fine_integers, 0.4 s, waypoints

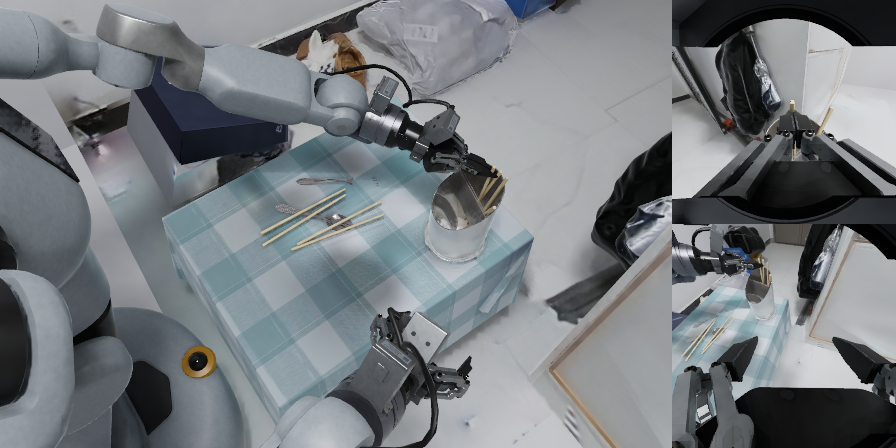R 414 -341 259, 78 19 -60, 24 -97 1, 98. L 703 -165 201, 49 -85 -17, -87 -50 0, 4. Camera 128 -492 1042, 30 41 -86, 81 -59 0
41405,-34082,25862,-26997,-3342,-13596,9840,70310,-16490,20074,17392,-9997,14658,406

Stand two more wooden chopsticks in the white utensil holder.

41405,-34082,25862,-26997,-3342,-13596,9840,70150,-16627,19803,17404,-10052,14605,18
